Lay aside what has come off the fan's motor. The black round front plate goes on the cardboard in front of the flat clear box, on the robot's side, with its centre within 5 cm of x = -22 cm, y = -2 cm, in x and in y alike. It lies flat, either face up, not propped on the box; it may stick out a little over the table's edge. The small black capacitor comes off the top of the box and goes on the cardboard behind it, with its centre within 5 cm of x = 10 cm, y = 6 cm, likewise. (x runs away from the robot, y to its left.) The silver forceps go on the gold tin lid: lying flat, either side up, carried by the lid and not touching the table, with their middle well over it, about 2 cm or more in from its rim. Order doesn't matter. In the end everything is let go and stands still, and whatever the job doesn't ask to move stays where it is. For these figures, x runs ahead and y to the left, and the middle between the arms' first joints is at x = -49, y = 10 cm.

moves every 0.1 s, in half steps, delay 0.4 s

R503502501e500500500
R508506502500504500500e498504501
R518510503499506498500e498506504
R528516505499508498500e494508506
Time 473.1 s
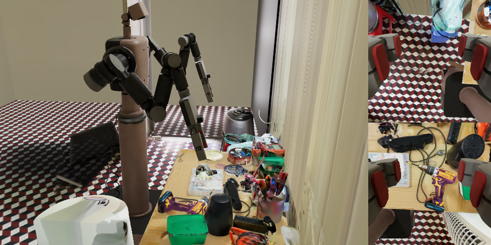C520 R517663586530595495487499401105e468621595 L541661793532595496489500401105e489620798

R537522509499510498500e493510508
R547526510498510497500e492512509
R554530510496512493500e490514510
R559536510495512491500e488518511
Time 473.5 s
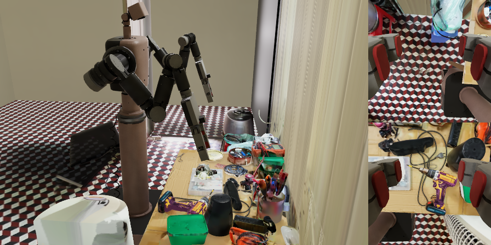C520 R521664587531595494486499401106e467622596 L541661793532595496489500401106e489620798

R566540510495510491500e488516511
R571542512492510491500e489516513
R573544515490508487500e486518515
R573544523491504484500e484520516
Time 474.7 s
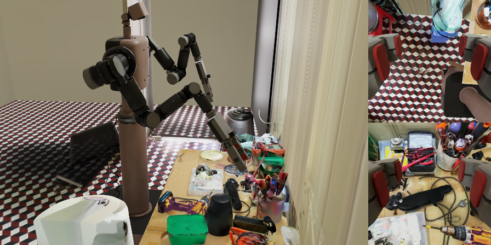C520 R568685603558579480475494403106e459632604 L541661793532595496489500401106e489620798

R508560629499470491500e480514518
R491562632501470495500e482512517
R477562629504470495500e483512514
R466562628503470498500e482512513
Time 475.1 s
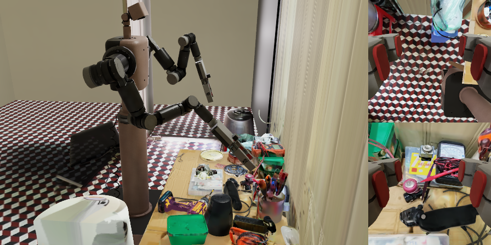C520 R579695625570570488490493401106e455635608 L541661793532595496489500401106e489620798

R456556616504474500500e486508512
R452550609504474500500e485508511
R451548588504478502500e487506510
R458538568504484502500e492504509
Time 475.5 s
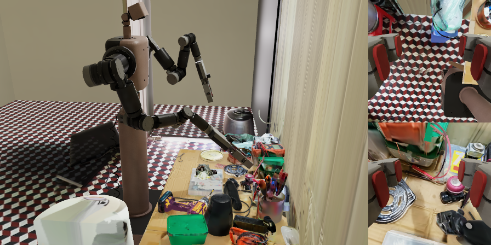C520 R577707653575566507513496401106e451638611 L541661793532595496489500401106e489620798

R466528550501488502500e494502506
R480518525501494502500e498502504
R492510507e498500501
R496506500
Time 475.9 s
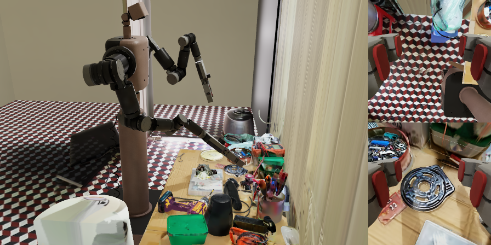C520 R568716675572565523530499405106e449639613 L541661793532595496489500401106e489620798

R496504498
R496504498
R497504499
R497504499
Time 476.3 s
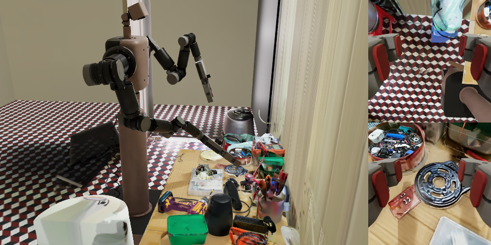C520 R565719681571565527535500406106e448640614 L541661793532595496489500401106e489620798

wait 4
R499506503498500501460
R499510505498500504460
R500508507498500504490
R500506507
R500508507499500503510e497498518
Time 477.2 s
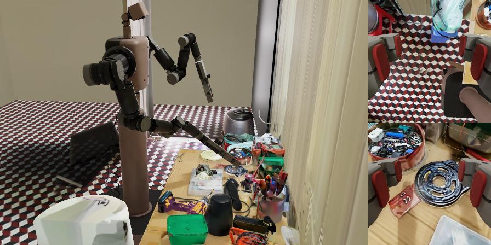C520 R564720681571566526535500406086e448640614 L541661793532595496489500401106e489620798

R499506505e497496518
R499504505500500504505
R498506504
R500504504
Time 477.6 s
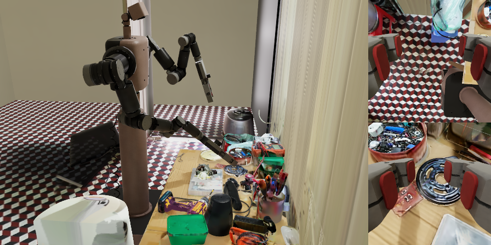C520 R564722682569568525535499406056e449638616 L541661793532595496489500401106e489620798

R500504504
R499504503
R499502503499502503500
R499504503
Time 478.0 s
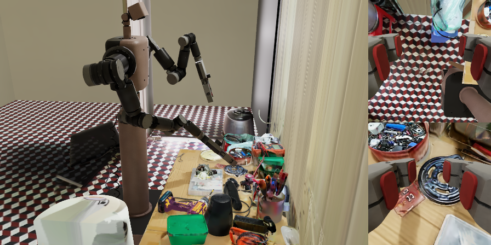C520 R564723683568569525535500406054e450637619 L541661793532595496489500401106e489620798

R500502504500500500505
R500504500
R500504500
R500506500499500503505
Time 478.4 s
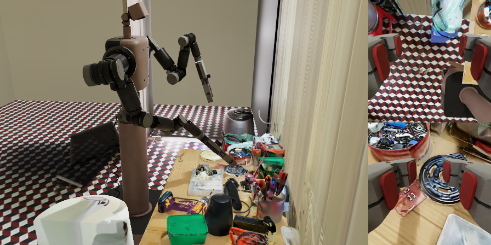C520 R564724684567570525534500406055e450637620 L541661793532595496489500401106e489620798

R499504503
R501502502
R500504500
R500504500498500501505
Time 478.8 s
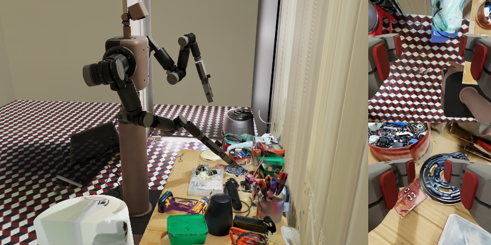C520 R563725684567570524534500406058e451636620 L541661793532595496489500401106e489620798

hold
hold
R500500500500500500506
hold
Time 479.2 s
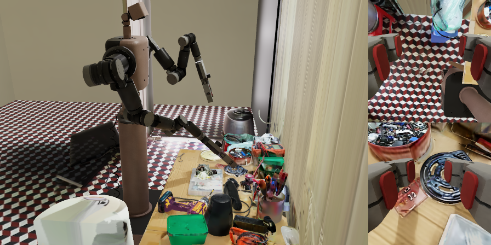C520 R563726684566571524534500406057e451636621 L541661793532595496489500401106e489620798

hold
hold
hold
R501502502
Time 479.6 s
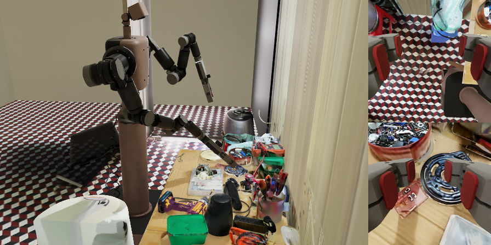C520 R564726685566571524535500406056e452635622 L541661793532595496489500401106e489620798

R501506502
R501508502
R501510502
R500510500
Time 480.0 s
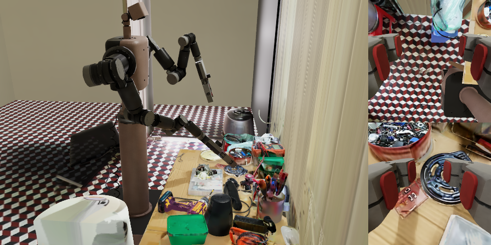C520 R563726684566571524534500406054e452635622 L541661793532595496489500401106e489620798

R500508500
R500506500
R500506500
R500504500500500500494
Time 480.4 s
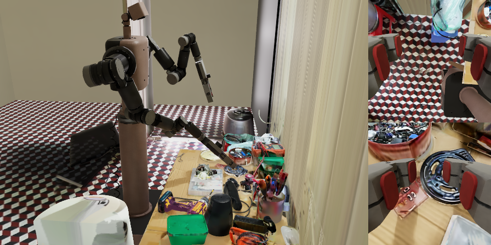C520 R564728685566571524534499406055e453634622 L541661793532595496489500401106e489620798

R500502500500500500492
R501502502500500500493
hold
hold
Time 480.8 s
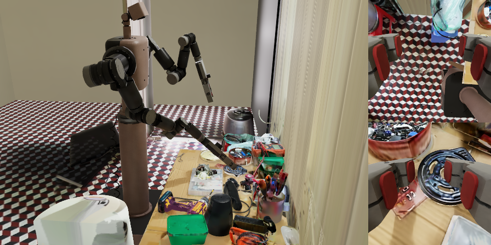C520 R564729685566571524534499406055e453634623 L541661793532595496489500401106e489620798

R501502502500500500494
R503504501500500500489
R503504501
R504504502
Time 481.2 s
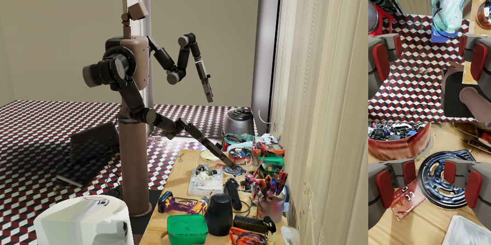C520 R564729685566571524534500406042e454633623 L541661793532595496489500401106e489620798

R505506501500500500496
R500500500
R500500500500500500507
R499506503503500501505
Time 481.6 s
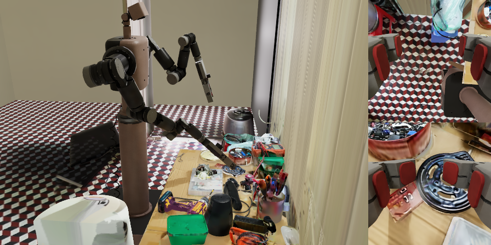C520 R564729685566571524534499406029e455633623 L541661793532595496489500401106e489620798

R492502498
R495496496498500501507e491508496
R499500498
R504498500500500500506
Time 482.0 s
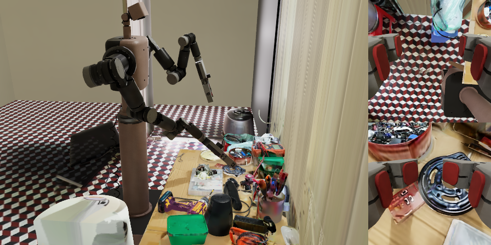C520 R565728685567570524535499406023e455632623 L541661793532595496489500401106e489620798

hold
R503504501500500500496
R503506501
R503506501499500498496
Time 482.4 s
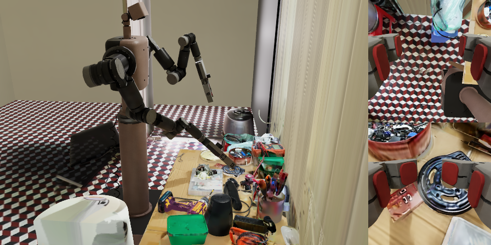C520 R564729685566571524535500406023e454633623 L541661793532595496489500401106e489620798

R505504504
R503504501500500500493
R503504501
R503502501
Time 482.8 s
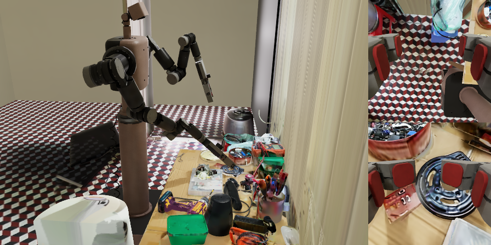C520 R565730685566571524534500406013e455632623 L541661793532595496489500401106e489620798

R500498500
R498488501
R500480500
R500476500
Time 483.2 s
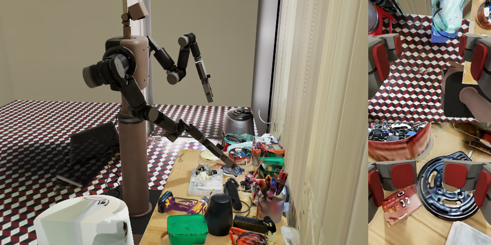C520 R565730685567571524534499406009e456631624 L541661793532595496489500401106e489620798

R499474503
R499474503
R501484502
R501484502
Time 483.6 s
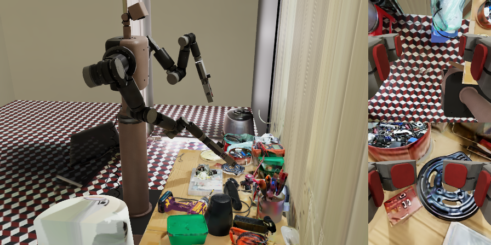C520 R566727685566571524535499406009e454633623 L541661793532595496489500401106e489620798

R500476500
R503470501
R502472499
R502482499
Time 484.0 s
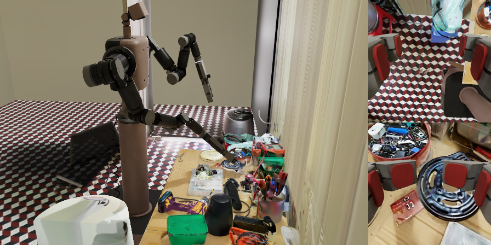C520 R566722685566571524534500406009e452635622 L541661793532595496489500401106e489620798

R501494502
hold
hold
hold
